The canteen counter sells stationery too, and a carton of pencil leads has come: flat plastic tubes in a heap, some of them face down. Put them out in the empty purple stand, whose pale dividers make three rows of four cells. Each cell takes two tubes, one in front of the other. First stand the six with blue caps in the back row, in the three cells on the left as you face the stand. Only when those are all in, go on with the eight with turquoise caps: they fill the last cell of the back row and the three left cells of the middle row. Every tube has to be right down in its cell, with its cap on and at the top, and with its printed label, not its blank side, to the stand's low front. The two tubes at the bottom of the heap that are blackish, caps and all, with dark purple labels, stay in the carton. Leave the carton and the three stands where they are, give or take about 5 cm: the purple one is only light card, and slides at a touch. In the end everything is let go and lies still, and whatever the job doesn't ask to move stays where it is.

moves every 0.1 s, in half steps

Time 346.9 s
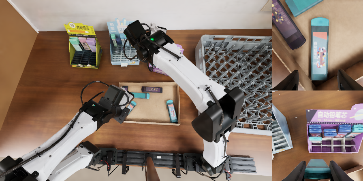C568 R510636347520579559594503465030 L472672291520594527581499441045

hold
L502496504
L504496504
L502498504
hold
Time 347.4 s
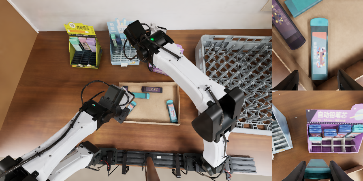C568 R510636347520579559594503465030 L472672292520594527580500440045

hold
hold
hold
R503508506 L502508502502498498493
R503514514 L502516502504496498493
R506528524 L504532502
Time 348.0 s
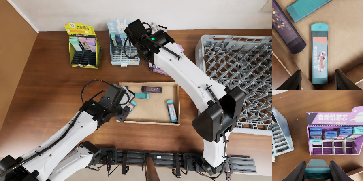C568 R510636349519578560593505464030 L473671294522593530580500440038

R507540532496498496490 L501552494502496500500
R507554533493496495490 L497562486
R505560532493496493490 L492556483496496504500
R502554526493496495490 L493546485
R502546518491496495490 L493538485
